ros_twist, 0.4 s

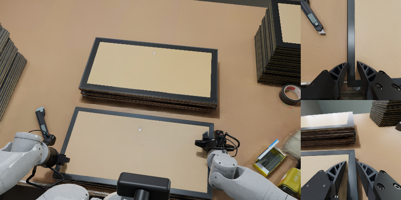R 414 -211 55, 81 7 -58, 3 -100 -7, 29. L 209 367 59, 24 -6 -97, 2 -100 7, 32. Camera -113 -44 1098, 53 9 -84, 16 -99 0

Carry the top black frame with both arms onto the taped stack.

right_twist: {linear: {x: -0.001, y: 0.000, z: 0.001}, angular: {x: 0.00, y: 0.01, z: 0.01}}
right_gripper: {position: 0.012}
left_twist: {linear: {x: 0.000, y: 0.000, z: 0.001}, angular: {x: 0.01, y: 0.00, z: 0.00}}
left_gripper: {position: 0.015}
